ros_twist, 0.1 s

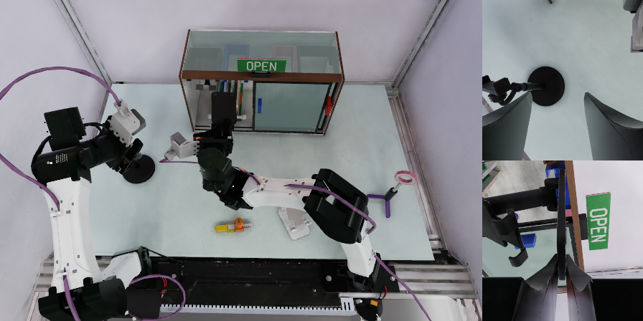R 360 71 261, 100 9 1, 0 -15 99, 6. L 263 303 285, 69 -41 -59, -65 -70 -28, 51. Camera -169 6 955, 51 2 -86, 2 -100 -2

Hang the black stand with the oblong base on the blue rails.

right_twist: {linear: {x: 0.075, y: 0.015, z: -0.018}, angular: {x: -0.18, y: 0.04, z: 0.13}}
right_gripper: {position: 0.000}
left_twist: {linear: {x: 0.000, y: 0.000, z: 0.000}, angular: {x: 0.00, y: 0.00, z: 0.00}}
left_gripper: {position: 0.052}
